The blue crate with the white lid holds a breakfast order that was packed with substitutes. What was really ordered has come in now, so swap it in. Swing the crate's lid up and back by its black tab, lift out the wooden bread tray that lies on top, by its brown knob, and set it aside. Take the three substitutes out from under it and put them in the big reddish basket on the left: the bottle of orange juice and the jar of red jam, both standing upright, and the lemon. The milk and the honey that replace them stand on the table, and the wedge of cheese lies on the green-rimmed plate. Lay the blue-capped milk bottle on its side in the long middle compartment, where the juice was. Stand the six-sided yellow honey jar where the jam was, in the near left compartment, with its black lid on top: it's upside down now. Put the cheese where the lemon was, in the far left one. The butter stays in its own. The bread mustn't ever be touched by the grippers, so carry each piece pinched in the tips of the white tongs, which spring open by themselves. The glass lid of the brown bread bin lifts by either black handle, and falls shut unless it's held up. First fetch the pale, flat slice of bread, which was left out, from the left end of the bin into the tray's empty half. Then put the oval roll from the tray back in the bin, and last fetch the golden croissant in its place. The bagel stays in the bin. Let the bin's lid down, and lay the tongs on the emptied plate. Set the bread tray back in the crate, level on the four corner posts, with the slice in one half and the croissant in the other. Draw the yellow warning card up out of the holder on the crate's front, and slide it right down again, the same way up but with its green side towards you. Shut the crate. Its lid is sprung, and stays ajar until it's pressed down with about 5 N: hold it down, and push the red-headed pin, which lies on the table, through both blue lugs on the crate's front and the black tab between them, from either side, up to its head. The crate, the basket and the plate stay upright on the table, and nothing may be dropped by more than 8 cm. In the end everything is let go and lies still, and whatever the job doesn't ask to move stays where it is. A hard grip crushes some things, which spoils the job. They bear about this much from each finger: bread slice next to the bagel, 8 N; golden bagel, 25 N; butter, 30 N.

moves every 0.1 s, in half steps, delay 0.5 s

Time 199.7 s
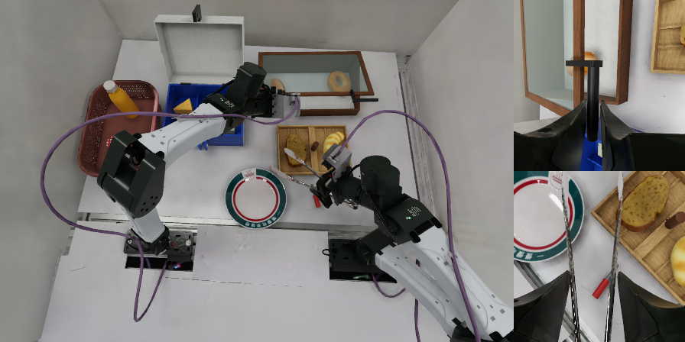C572 R538675300435558550564505577051 L512674364564560548503560420011

R399494486526444524500 L523558510503492508500
R410496483522448522500 L523550510502492506500
R429492483518458521500 L523540512502494506500
R443492484511464517500 L523532512500496504500
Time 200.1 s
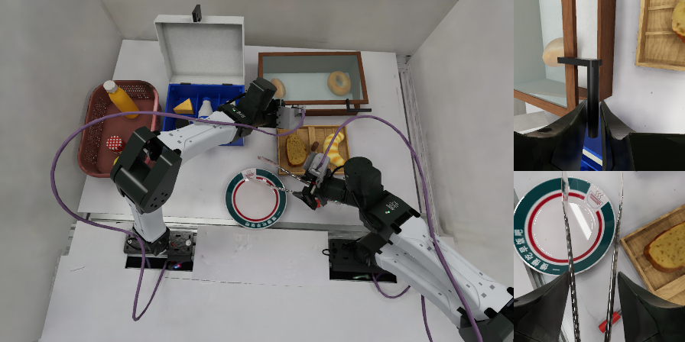C572 R524679299420550535541503591051 L511688363553569550503558418011

R457490483509472513500 L523524510500496502500
R465488483507476512500 L523518510500498502500
R471486484505480510500 L525512508
R475486486505482510500 L525508506
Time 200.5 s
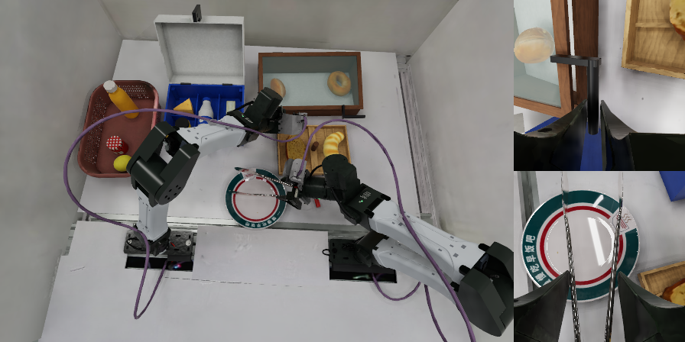C572 R512686298412545518520500598051 L511699364545573552503557418011

R479484488503484508500 L525508506
R479480488505486508500 L527508506
R481478487505486510500 L525508506
R481476489505486510500 L527506506
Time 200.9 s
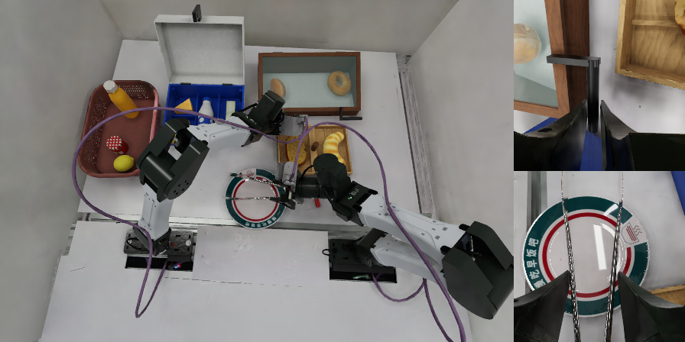C572 R509688297411544513514499599051 L511702365541575552502556417011

R483476491503488510500 L527506506
R483478489503488508500 L527506506
R485480493503490508500 L525506506
R488482495502492506500 L525506506502502494500
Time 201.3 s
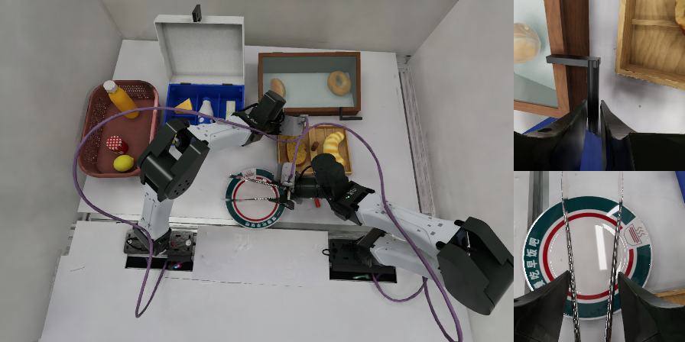C572 R509688297411544512513500599051 L511702365541575552502556417011

R490484501502496504500 L525506506502504494500
R492488505 L525506506502504494500
R494492504 L525506506502504494500
L525506506501504492500
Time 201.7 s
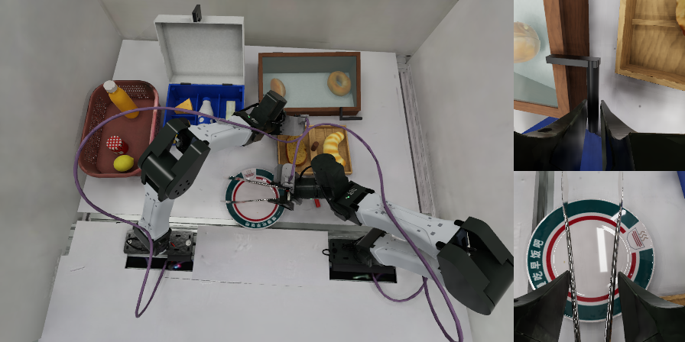C572 R508687295410542508509500600051 L511702365539575553502556418011

L525506506501504492500
L525506506501506492500
L525506506501506492500
L525506506501506492500
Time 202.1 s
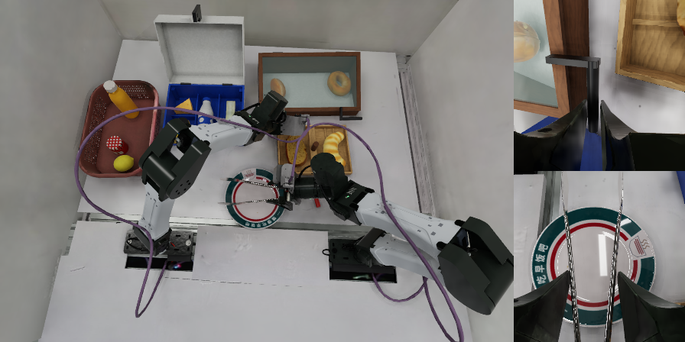C572 R506685296409540507507498600051 L511702365539576553503556417011

L525506506501506492500
L524506504501506492500
L525506506501506492500
L525506506501506492500
L524506504501506492500
R496510504506502506500 L525506506501506492519
R492518507511502509500 L525506506501506492519
R494534500511502509500 L524504504501506492516
R503554488506502506500 L520488500501506492500
R509560485502502502500 L505462486502504494500
R509556487500502502500 L487450467498504496500
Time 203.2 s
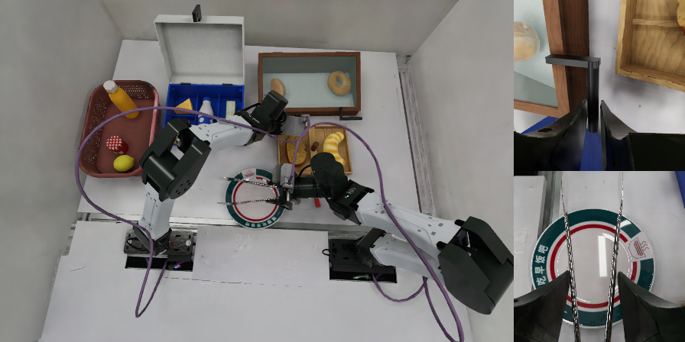C572 R506685296409540507507498600051 L511702366539576553503557418014

R510544493498502500500 L470430446496502500500
R509536491 L456412429494502502500
R513530489496502498500 L456402425494502502500
R517534485494502496500 L458408429494502502500
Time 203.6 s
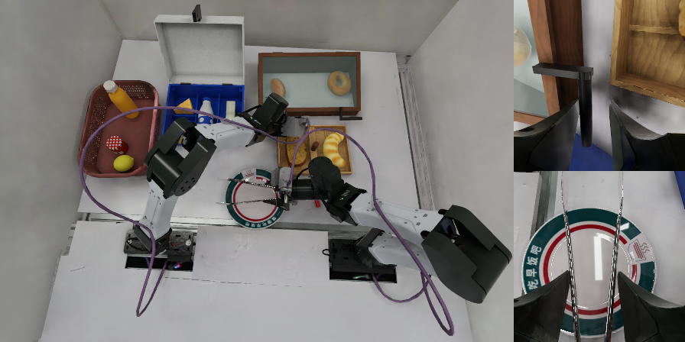C572 R505692295408538508506495600051 L512706366539575553503557418029

R519530483494502496500 L469432438494502502500
R519528483494502494500 L478456446494504504500
R519524483494502494500 L482486455492504507500
R519522485494502494500 L483506459491502509500
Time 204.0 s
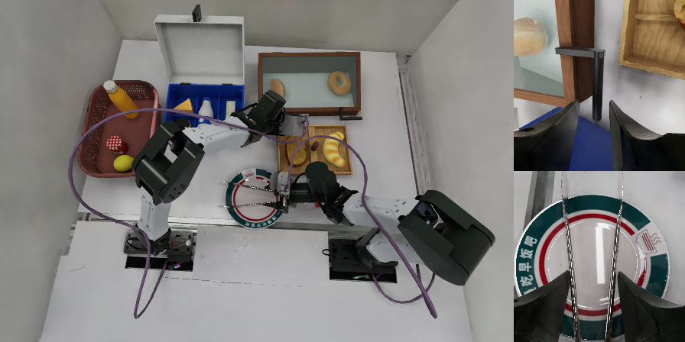C572 R505697295408538508507495600051 L508691362541572555505559419029

R519522485494502494500 L483510463491502509500
R519522485494502494500 L485508467492502507500
R517520485494502496500 L488506469492502507500
R511512491496502496500 L488506469494502504500
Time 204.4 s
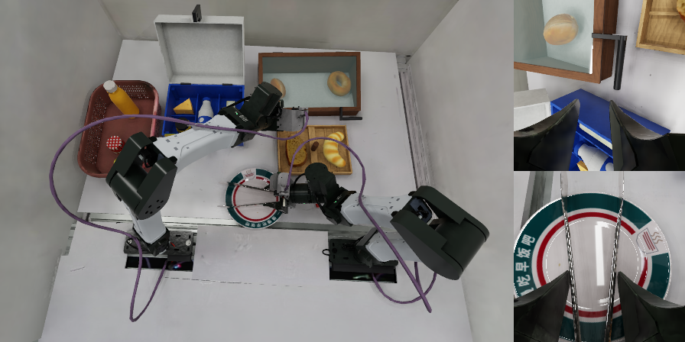C572 R505698295408538508507495600051 L507681360543570556506560420029

R504504498 L488504473494502504500
L490502481
L495498492
hold
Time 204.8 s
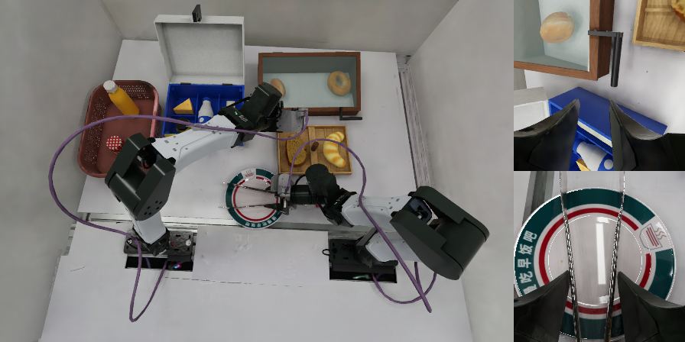C572 R507700293409540507507497600051 L507682358542572555505559419029

hold
hold
hold
hold
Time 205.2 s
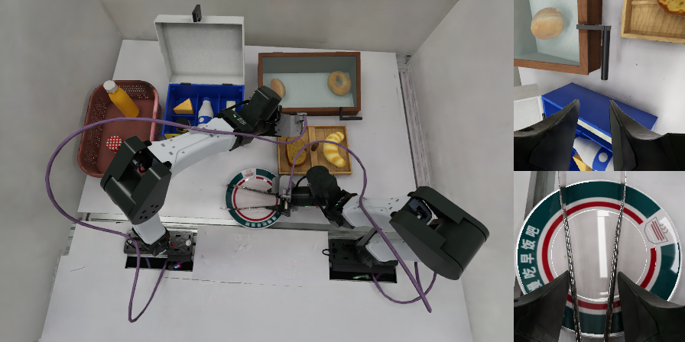C572 R507701293409540508507498600051 L505682355542574553504557418029

R502500500498500500535
R502500500498500500535
R500500498498498500525
hold
hold
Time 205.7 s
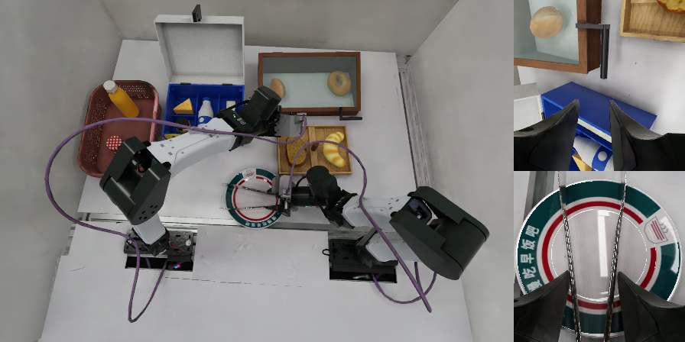C572 R507701293409540508508498600051 L505682355541574553503557418029

R498496500
R498496500
R519492485489500491500
R540488467476500478500
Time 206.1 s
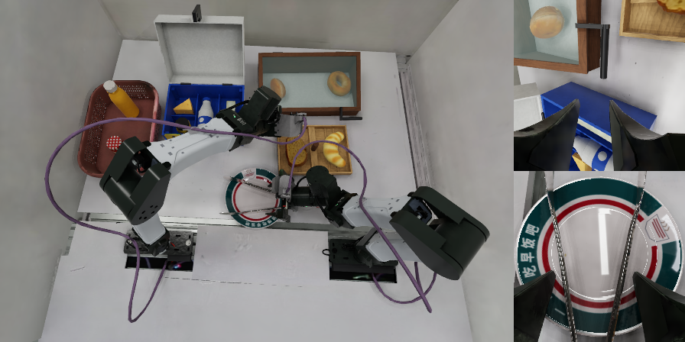C572 R507701293409541508508498600085 L505682355541574553503557418029

R556456472474512476500
R563434485476524476500
R576440496478540476492
R589458503476552472492
R596480503474558470488 L513502489489484491500
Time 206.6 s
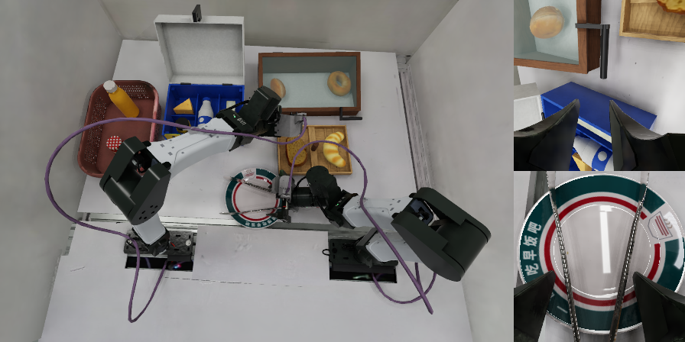C572 R509700291410544506508501600085 L505682355541574553503557418029

R599488504474560470493 L526502478477466482500
R597486505476560470489 L546496472470456474500
R597482505478560472493 L562488475468450470500
R595480505478560472490 L567488481467450468500
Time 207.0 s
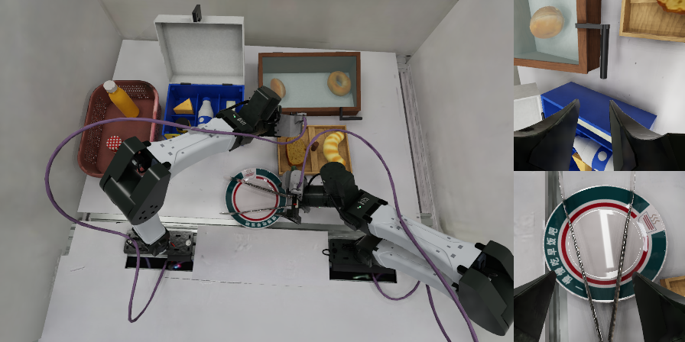C572 R516685291412546516520504598078 L505682355541574553503557418029

R597480505478558474494 L565494481466450471500
R599482504478556474490 L561496479466450473500
R598480502480554475493 L563496479466450475500
R598478500482550477490 L563494479468452474500
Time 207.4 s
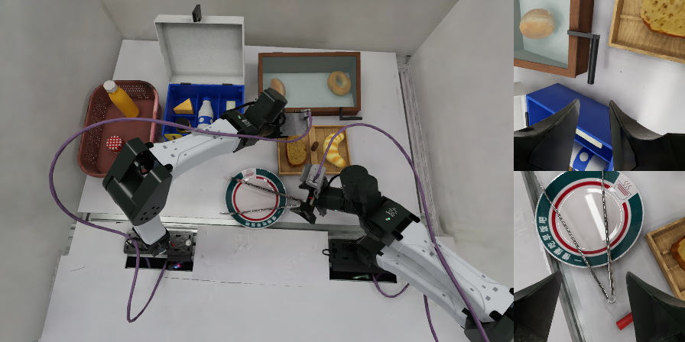C572 R529679291423555533545509589066 L512681351543574551521547414029

R598478498484548477494 L565492479468452472500
R600480500486546479491 L567492483470452472500
R602482500486542479494 L569492487472452472500
R603486504490538481491 L575508488476460474500
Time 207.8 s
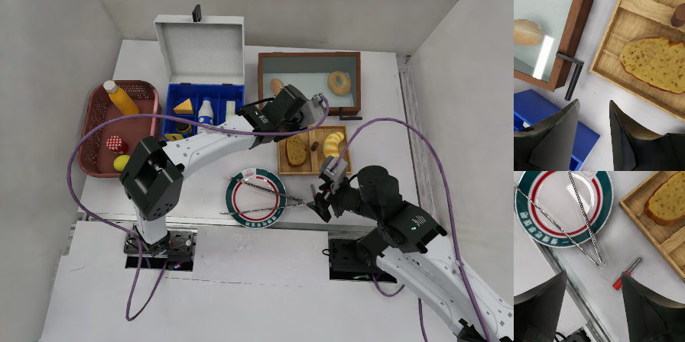C572 R541674292438564546566511574055 L523678347544575550545529416029

R601488508490534481495 L577526488482468477500
R595494507490528481492 L562544491489480489500
R591496509489526483495 L548552496496490496500
R589496509489526485493 L535540505
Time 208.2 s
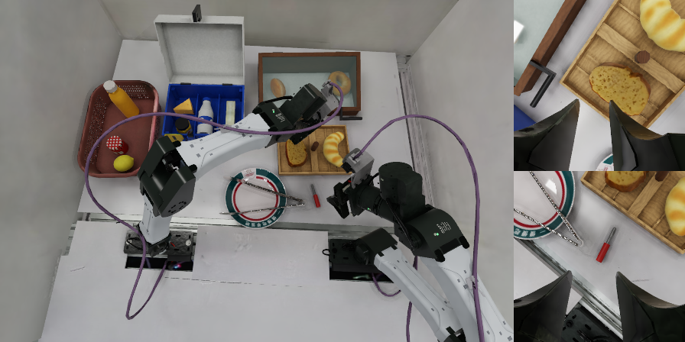C572 R555670293456571555584510554044 L535675344547574548564510424029

R589494511491528485500 L527524514504496498500
R575494510491522487495 L521514516506496498500
R563494509493518488500 L517514513506496500500
R545494507495512492500 L515512513506496500500
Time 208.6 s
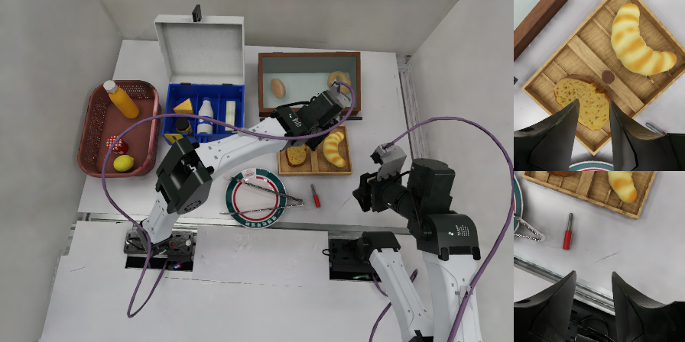C572 R572668295478576561595504530035 L544681339547576546571499430029

R537492505496510494500 L513508513
R528490504498506494500 L511506515
R520490504498504494500 L507508515
R514494505 L507508515
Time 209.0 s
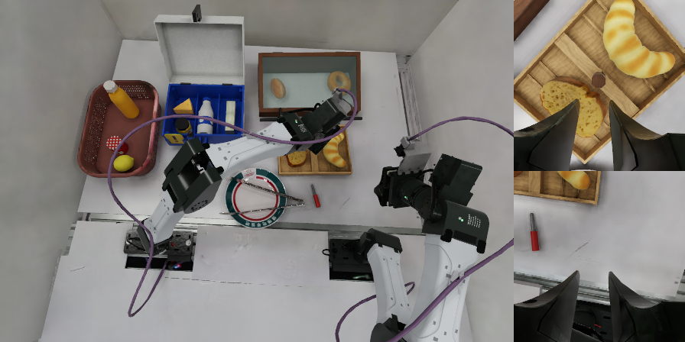C572 R585669296493580559599501511029 L546684339547576546572498430029

R510494503 L507508515
R510494503 L507506513
R510494503 L505500512
R510494503 L505490508
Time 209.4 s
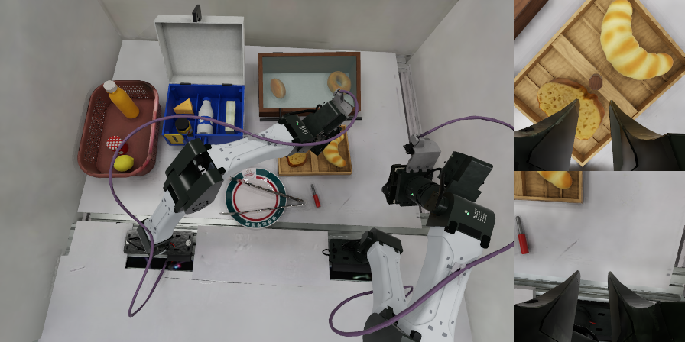C572 R589668297497581559600500506029 L547684338547575546572498430029

R510496503 L504486506
R508498501 L502490504
R506500500 L500494502
R502498498
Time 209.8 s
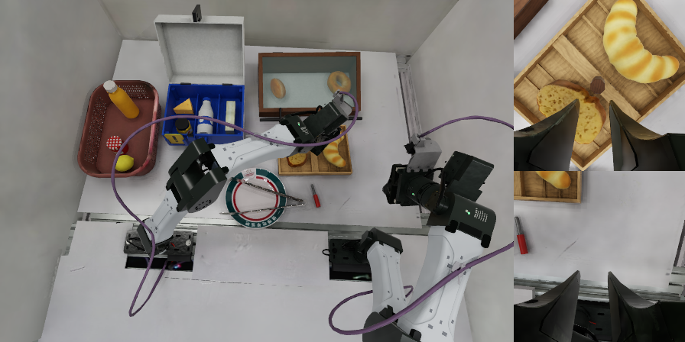C572 R589668297497581559600500506029 L547687340545576547572500431029

hold
hold
hold
hold
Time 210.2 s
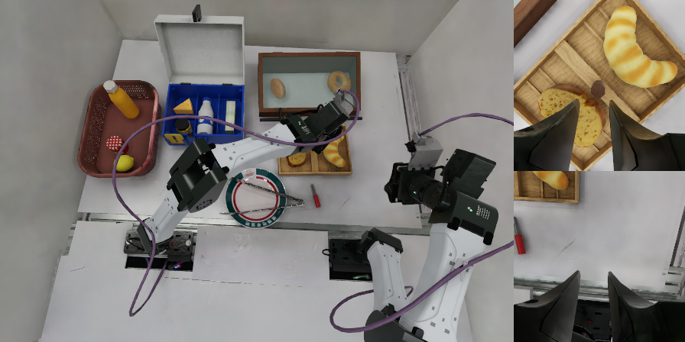C572 R590668297498581558600498506029 L548686340546574549573500431029

L506514504500502498500
L515528509502502496500
L517542511
L513560507
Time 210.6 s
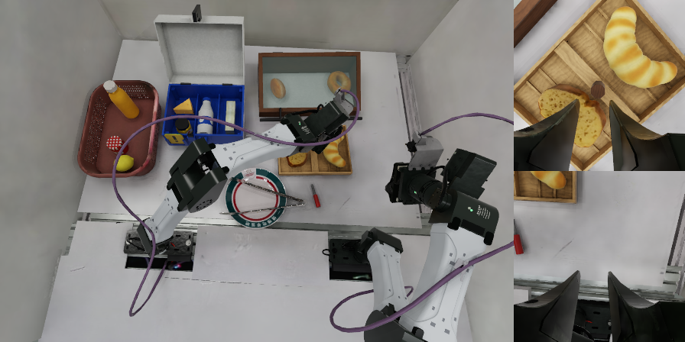C572 R590668297499582558600497506029 L548685341547574549573500431029

L506570502
L500570498494502506500
L498562496494502506500
L498556496494502506500
L498548496496502504500
L496544496496502504500
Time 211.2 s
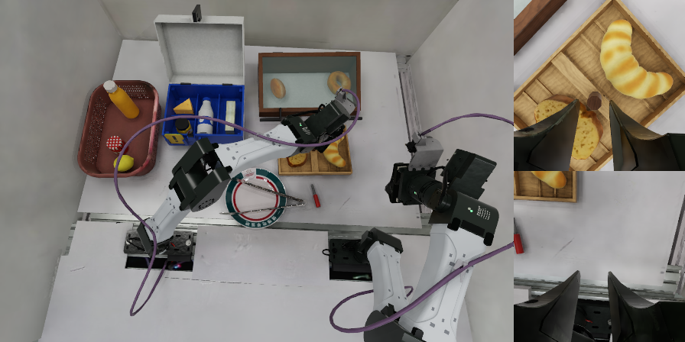C572 R590667297499581558600497506029 L551688342549571550573499431029

L494542494496502504500
L491546493494502506500
L489546491494502506500
L489544491494502506500
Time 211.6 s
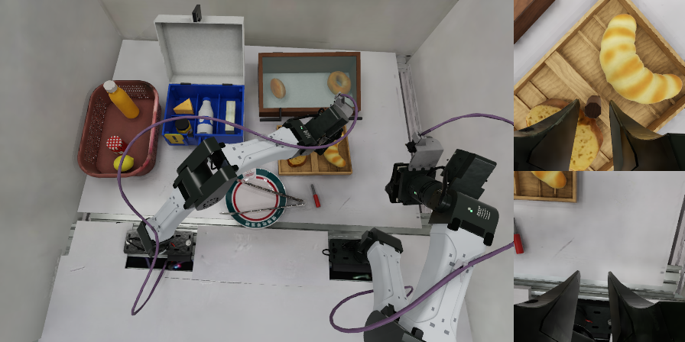C572 R590667297499581558600497506029 L552693343548572550573499431029

L489540491494502506500
L489538491494502506500
L489538493494502506500
L489538491494502506500
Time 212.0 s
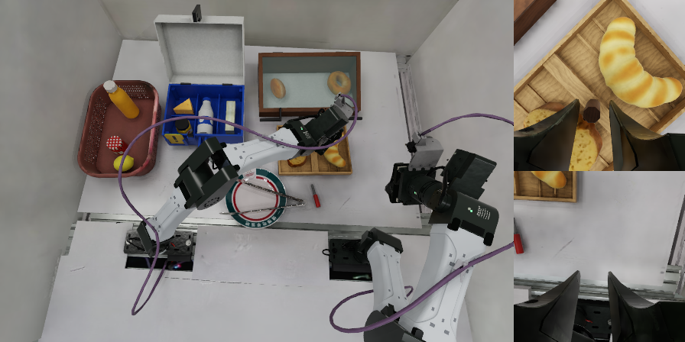C572 R590667297499581558600497506029 L552693343549571550573499431029

L489534493494502506500
L491526493494502504500
L498510496
hold
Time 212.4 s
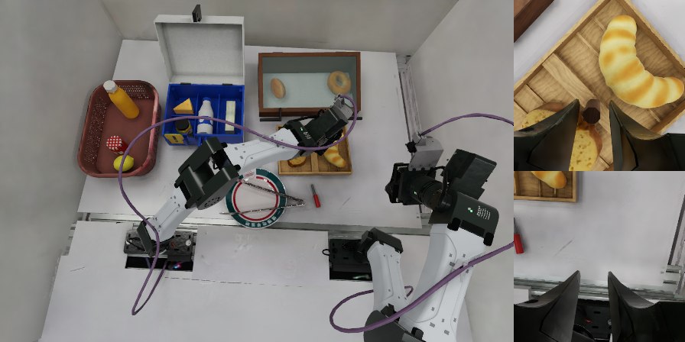C572 R590667297499581558600497506029 L552695343548572550573499431029

L500496502
L498494502
L498496502
L498496504
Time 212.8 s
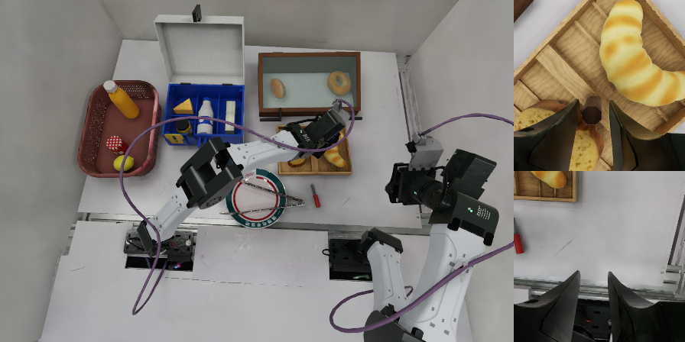C572 R590667297499581558600497506029 L551699342547574548572499431029

L498496504
L498496504
L498496502
L500496500
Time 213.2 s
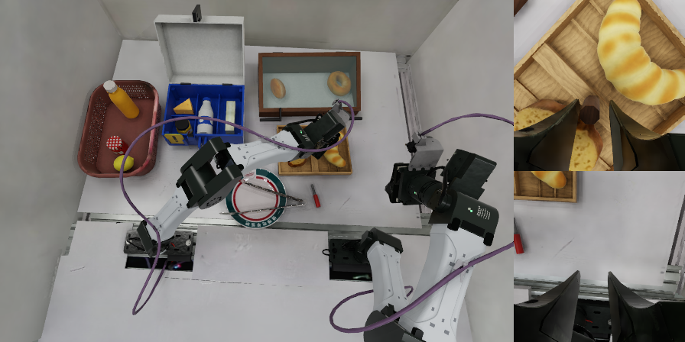C572 R590667297499581558600497506029 L551699342547574547572498431029

L500496500
L500496500
L500496500502500500470
L502496500502500500470
L502496500502500500481
L502496500500500500483
L502496500500500500483
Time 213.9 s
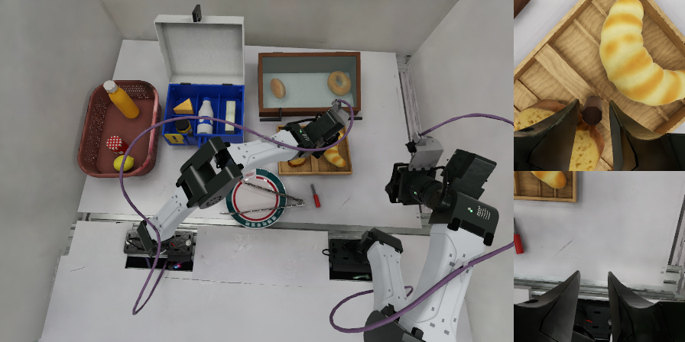C572 R590667297499581558600497506029 L551699342547574547572498431024

L502496500500500500483
L496484496498500504490
L489474493497500508490
L489452493495500510490
L492432495495500510490
L498404498
L506386504502502498490
L499378514506504494490
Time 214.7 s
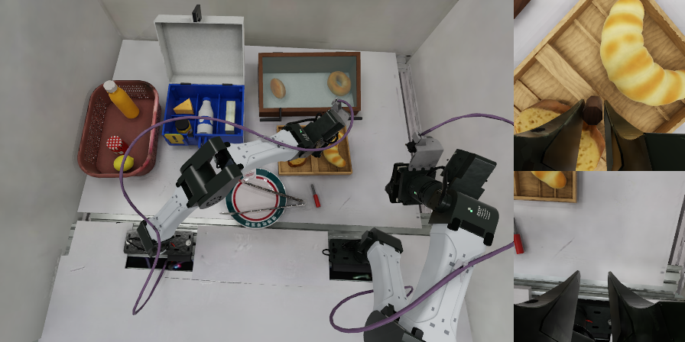C572 R590667297499581558600497506029 L550699341545576546572499431018

L488376523507506489490
R494514504506524502500 L457388537507508487490
R487526507512550501500 L432390551511508485490
R468542506520558498500 L408390555513508485490
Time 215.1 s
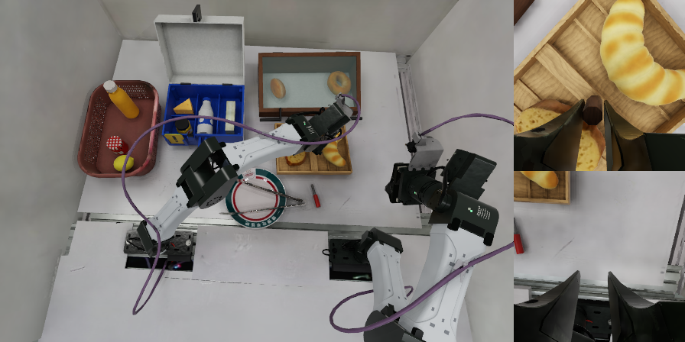C572 R590667297499581558600497506029 L549687341542579545572501431018

R462552505522560498500 L398386554515508485490
R459552511526556502500 L408390551515512483490
R461552517528556504500 L415398549515514481490
R451552520531550506500 L415412545515514483490
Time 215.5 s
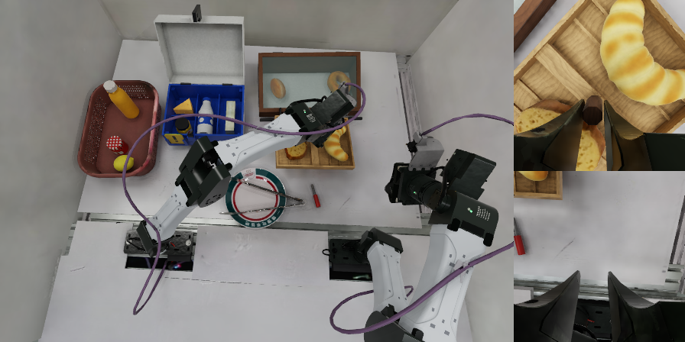C572 R588668297501581559600498501029 L544683344542580542571500429018

R442548523533546508500 L411422541515514485490
R435548521531544510500 L409426537515514485490
R431552519529540510500 L409426537517514485490
R433556515527536506500 L408428535517514485490
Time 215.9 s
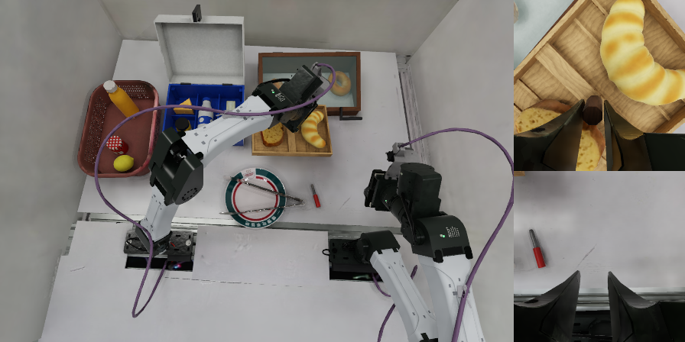C572 R575676295505576565600501492029 L525675352541581542572500430018

R435558511526530504500 L408432533519514485490
R450552508522524498500 L408438531519514485490
R464546507520518494500 L406444527517514487490
R483530507518512495500 L406446527517514487490
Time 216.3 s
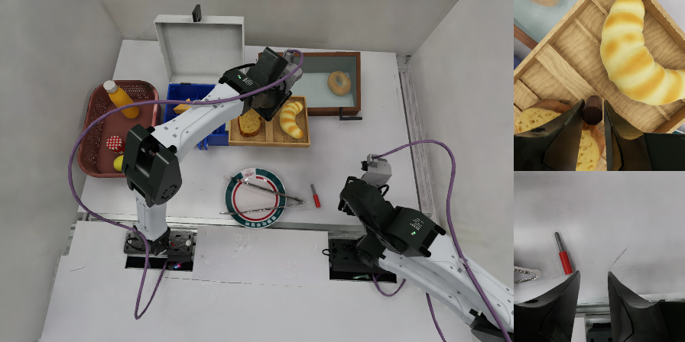C572 R561684295506572569599505485029 L507673358542581541571499430018

R491518509518508495500 L406448527517514489490
R499508510517504493500 L401454520513514491490
R503506510515500489500 L399458516512514493490
R507500512515500489500 L407468511506512496490
